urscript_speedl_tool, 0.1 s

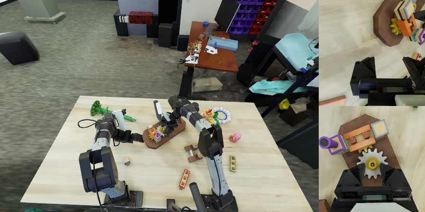R 43 812 455, -49 87 -11, -21 0 98, 39. L -127 773 350, 59 80 12, 80 -56 -20, 76. Camera 865, 2 78 63, 100 -2 0

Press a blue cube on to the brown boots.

speedl(in_tool([-0.007, -0.026, -0.009, 0.12, -0.02, 0.05]), a=5) # right
rq_move(122) # right
speedl(in_tool([-0.131, -0.105, -0.014, 0.98, -0.17, -0.74]), a=5) # left
rq_move(67) # left
